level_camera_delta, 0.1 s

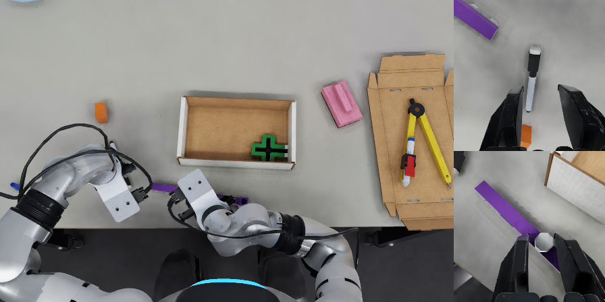R -63 900 181, -38 74 56, 83 0 56, 22. L -210 869 205, -2 99 12, -87 4 -50, 30. Camera 938, 0 96 28, 100 0 0

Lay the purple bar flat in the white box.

R500501501501500500478 L500489500498494495499
